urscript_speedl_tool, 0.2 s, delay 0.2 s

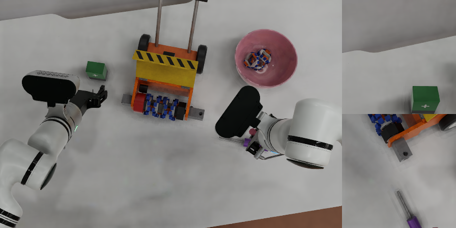R 184 850 177, 0 98 21, 57 -17 80, 13. L -191 892 293, 10 76 64, 99 0 -15, 58. Camera 975, 0 97 25, 100 0 0

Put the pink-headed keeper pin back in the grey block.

speedl(in_tool([0.102, -0.025, 0.040, 0.00, 0.54, 0.37]), a=5) # right
rq_move(255) # right
speedl(in_tool([0.000, 0.000, 0.000, 0.00, 0.00, 0.00]), a=5) # left
rq_move(0) # left
